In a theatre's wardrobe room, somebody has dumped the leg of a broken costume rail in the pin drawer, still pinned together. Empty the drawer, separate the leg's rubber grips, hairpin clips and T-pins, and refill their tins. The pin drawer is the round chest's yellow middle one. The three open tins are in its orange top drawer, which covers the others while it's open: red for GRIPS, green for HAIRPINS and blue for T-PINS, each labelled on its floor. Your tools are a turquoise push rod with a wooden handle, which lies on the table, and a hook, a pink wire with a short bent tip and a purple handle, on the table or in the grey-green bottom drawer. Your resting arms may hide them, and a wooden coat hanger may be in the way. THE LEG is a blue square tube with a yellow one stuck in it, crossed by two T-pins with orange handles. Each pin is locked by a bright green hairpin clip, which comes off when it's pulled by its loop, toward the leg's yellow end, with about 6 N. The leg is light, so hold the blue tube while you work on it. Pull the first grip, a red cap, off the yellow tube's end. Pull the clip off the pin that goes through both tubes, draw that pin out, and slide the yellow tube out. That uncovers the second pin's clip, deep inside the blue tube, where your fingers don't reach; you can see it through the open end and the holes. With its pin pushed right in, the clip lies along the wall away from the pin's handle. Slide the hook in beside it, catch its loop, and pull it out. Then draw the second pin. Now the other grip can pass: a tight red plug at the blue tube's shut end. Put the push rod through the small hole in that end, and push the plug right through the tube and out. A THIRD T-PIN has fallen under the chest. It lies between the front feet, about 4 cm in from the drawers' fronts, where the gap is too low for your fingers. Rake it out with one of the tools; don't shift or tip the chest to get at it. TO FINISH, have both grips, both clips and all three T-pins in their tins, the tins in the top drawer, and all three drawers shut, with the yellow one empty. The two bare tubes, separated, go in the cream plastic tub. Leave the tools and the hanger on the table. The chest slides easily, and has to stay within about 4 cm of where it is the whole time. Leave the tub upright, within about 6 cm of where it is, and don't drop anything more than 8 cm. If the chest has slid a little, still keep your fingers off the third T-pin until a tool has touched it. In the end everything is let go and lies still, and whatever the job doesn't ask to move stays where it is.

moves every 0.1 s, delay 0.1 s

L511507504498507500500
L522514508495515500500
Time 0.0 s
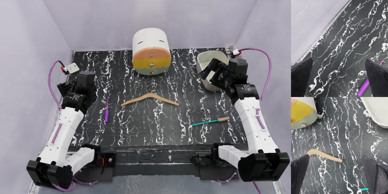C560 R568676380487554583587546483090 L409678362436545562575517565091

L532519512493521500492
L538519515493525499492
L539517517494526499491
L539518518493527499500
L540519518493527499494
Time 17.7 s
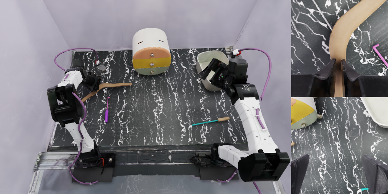C560 R568676380487554583587546483090 L416728396530587540581500441010

L480506499504494495491
L482509499503494495491
L482510498503494495491
L489509498502496495491
L499514497501498494491
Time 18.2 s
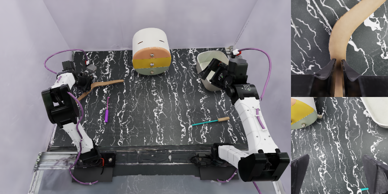C560 R568676380487554583587546483090 L405728396525585547586503449010

L505517496500500494491
L507520496499501494491
L507521495498500494491
L506521496498500494491
L507524495498500494491
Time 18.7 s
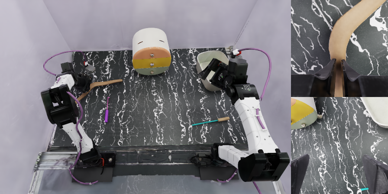C560 R568676380487554583587546483090 L403730397524583550587505450010

L507525494497500494491
L507523494497500494491
L506519494497500494491
L506516494498500494491
L507515493497500494491
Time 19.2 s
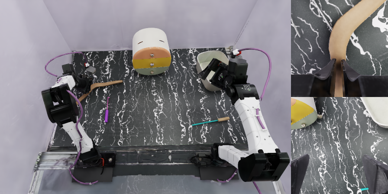C560 R568676380487554583587546483090 L403733397524583550587505450010

L507515493497500494491
L507514493497500494491
L506513493497500495491
L504509495498500496491
L501504498
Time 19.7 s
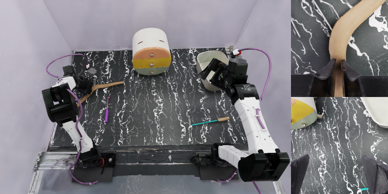C560 R568676380487554583587546483090 L405736396528583548586500449010

hold
hold
hold
hold
R504506497498494496500 L500500499499500500540
R507512493496487491500 L500500499500500500540
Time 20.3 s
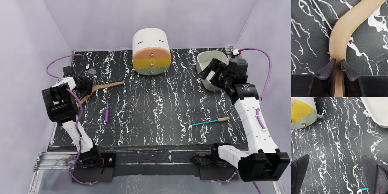C560 R568676380487554583587546483090 L405736396529583548586499449012

R510518490494481487492 L500490499500500500534
R510521488493477485492 L500480499
R508521487493474484489 L500470499
R507519486494473484495 L499460501
R507517486494472484492 L499462503
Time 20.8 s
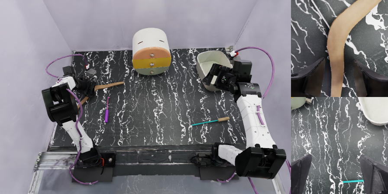C560 R573684377481563575594534496080 L406735395530584546586497449049

R507514487495472484495 L499468502
R508513487495472484492 L500476499
R508513487495472484495 L500481500
R508513486495472484492 L499481501
R509513486495472484495 L499482503503500502500
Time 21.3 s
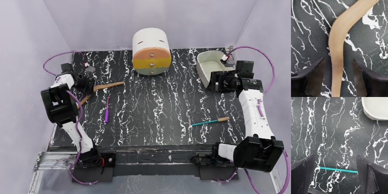C560 R577692372473573562596517522069 L406731395530584546586497450049

R509513486495472485493 L498486503
R510514486495472485500 L499493502
R510514486494472485492
R510514486494472485495 L500504499
R511514486494473485492 L500504500
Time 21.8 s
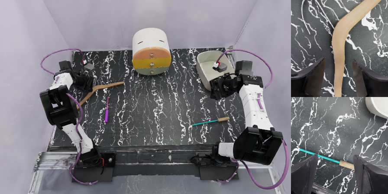C560 R581699368470583547587503549059 L405726396529583549586499449049

R514514486494474484495 L500504500
R515515485493474484492 L500504500
R516516485493474483495 L500504500
R515517484492474483492 L499504500
R515518484492474483495 L500504500
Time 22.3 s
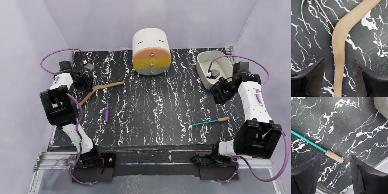C560 R586705364474590534569493572048 L405726396529583548586499449049

R515520482491475484494 L500504500
R514524479489474484500 L499504500
R513525478488474484500 L499503500
R512524478488474484500 L500503500
R511524479488473484500 L500503500
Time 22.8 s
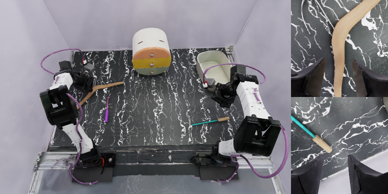C560 R592711361485596523545486588042 L405726396529583548586499449049

R512523480488473484500 L499503500
R513523481489473483500 L499503500
R513522483489474483500 L499503500
R509515487492480487500
R509512489493481488500
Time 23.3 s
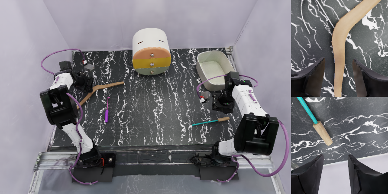C560 R597719355498600510517491598042 L405726396529583548586499450049

R509511490494483489500
R508513489493483490500
R505508490494487492500
R505506492495488493500
R504505492495489493500
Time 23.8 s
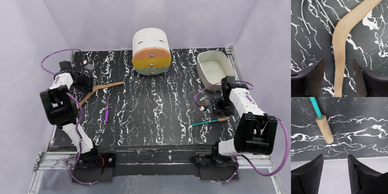C560 R600723353507600506500494600042 L405726396528583548586500450049

R504507490494488493500
R504507489494488493500
R504507489494488493500
R503505490495490494500
R502502493496492495500
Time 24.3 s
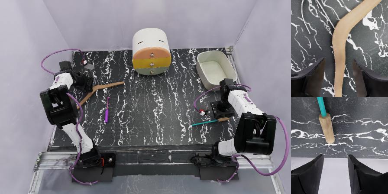C560 R601726352513599504489498599042 L405726396528583548586500450049

R500500494497495497500
R500499494497496498500
R499499493497497498500
R499499492497497498500
R499500492497498499500
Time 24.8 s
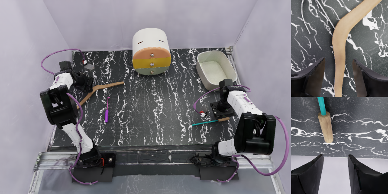C560 R602726353516599504486498599042 L405726396528583548586500450049

R499500493497498500500
R500500494
R500501495
R500500497
hold
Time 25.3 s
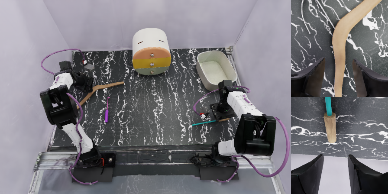C560 R602726351516599502483500599042 L405726396528583548586500450049

hold
hold
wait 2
R494508497
R488514494
R486517493
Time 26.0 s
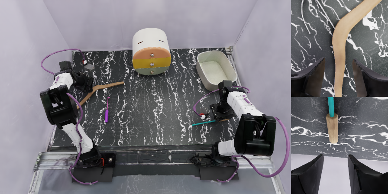C560 R601727350516599501482502598042 L405726396528583548586500450049

R488517498
R493515503504503499500
R496514505504503499500
R497511505504503499500
R499510506503503500500
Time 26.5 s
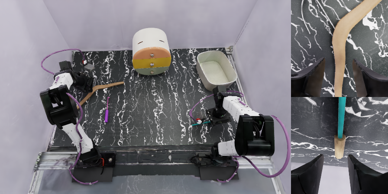C560 R598733347516599500481503598042 L405726396528583548586500450049

R499511505502502500500
R499513505
R499514503
R499514503
R499510504
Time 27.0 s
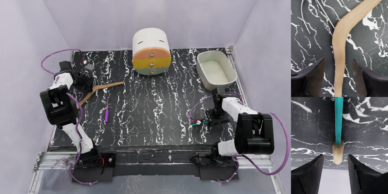C560 R598736347516599502481502598042 L405726396528583548586500450049

R499507504
R499505504
R499505503
R499505502
R499505502
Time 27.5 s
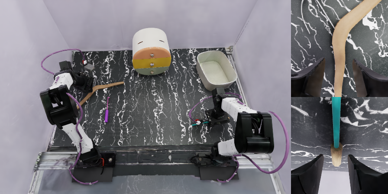C560 R598737348516599502482501598042 L405726396528583548586500450049

R499504501
R499502501
hold
hold
hold
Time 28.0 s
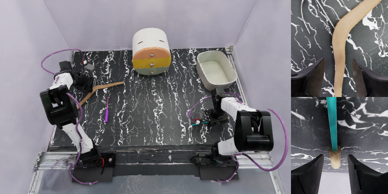C560 R597738348516599502483500599042 L405726396528583548586500450049

R500500499500500500460
R500500499500500500460
R500500499500500500472
R500500500500500500485
R500500500500500500485
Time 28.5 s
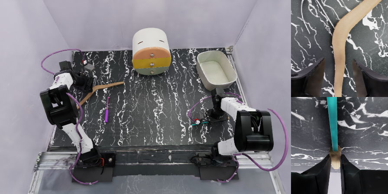C560 R597738348516599502483500599016 L405726396528583548586500450049

R500500500500500500485
R500489500
R500477500
R500466500
R500456503
R500465504
R500478500
R500490496
